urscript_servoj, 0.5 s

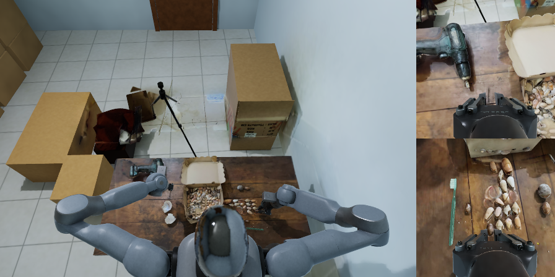R joints 51 16 -119 115 34 -22 -33, 309 -268 45, 3 29 -96, 99 -11 0, 13. L joints -48 -26 101 -118 -135 26 -47, 431 253 109, 30 -3 -95, -11 -99 0, 20. Camera -93 38 1393, 56 -1 -83, -2 -100 1
servoj([0.8916, 0.2878, -2.0784, 2.0083, 0.5949, -0.3833, -0.5764]) # right
rq_move(222) # right
servoj([-0.8345, -0.4616, 1.7691, -2.0564, -2.3640, 0.4594, -0.8266]) # left
rq_move(206) # left

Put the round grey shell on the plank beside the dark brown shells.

servoj([0.9336, 0.3170, -2.0469, 1.9729, 0.6303, -0.3883, -0.6418]) # right
rq_move(255) # right
rq_move(205) # left
